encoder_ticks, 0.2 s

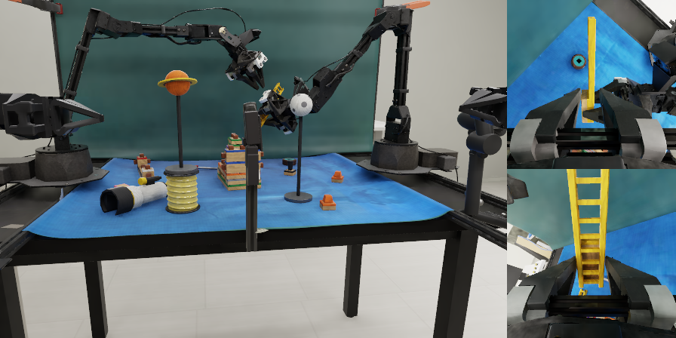R joints -5 2 48 64 -53 12, 180 -89 181, 77 59 -24, 26 -63 -73, 31. L joints 21 20 -22 -1 49 -21, 207 -88 286, 23 -64 -73, -78 -57 25, 18. Camera -979 107 274, 96 -14 -22, -15 -99 0
1993,2067,2596,2781,1449,2183,31,2284,2272,1800,2035,2608,1815,18

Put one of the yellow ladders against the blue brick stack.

2029,2048,2636,2778,1404,2162,20,2284,2272,1800,2035,2608,1815,18
